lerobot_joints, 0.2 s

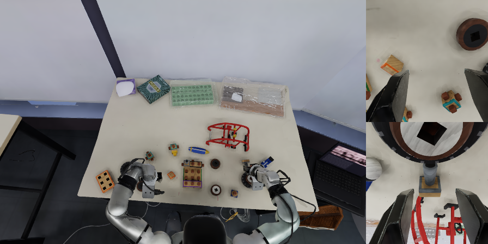R joints -77 -75 82 18 -75 -44 5, 346 -262 55, 44 6 -90, -12 99 0, 44. L joints -102 78 -98 10 13 -68 -61, 253 211 103, 2 2 -100, -1 100 2, 57. Camera 71 60 1021, 48 2 -88, 4 -100 0
{"right_j1.pos": -76.5, "right_j2.pos": -74.8, "right_j3.pos": 82.5, "right_j4.pos": 18.1, "right_j5.pos": -74.6, "right_j6.pos": -43.8, "right_j7.pos": 5.0, "right_grip.pos": 54, "left_j1.pos": -101.9, "left_j2.pos": 77.8, "left_j3.pos": -98.0, "left_j4.pos": 10.0, "left_j5.pos": 13.0, "left_j6.pos": -68.1, "left_j7.pos": -61.1, "left_grip.pos": 71}

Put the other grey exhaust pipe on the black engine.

{"right_j1.pos": -74.0, "right_j2.pos": -71.6, "right_j3.pos": 83.3, "right_j4.pos": 21.1, "right_j5.pos": -75.5, "right_j6.pos": -40.6, "right_j7.pos": 5.5, "right_grip.pos": 53, "left_j1.pos": -101.9, "left_j2.pos": 77.8, "left_j3.pos": -98.0, "left_j4.pos": 10.0, "left_j5.pos": 13.0, "left_j6.pos": -68.1, "left_j7.pos": -61.1, "left_grip.pos": 71}
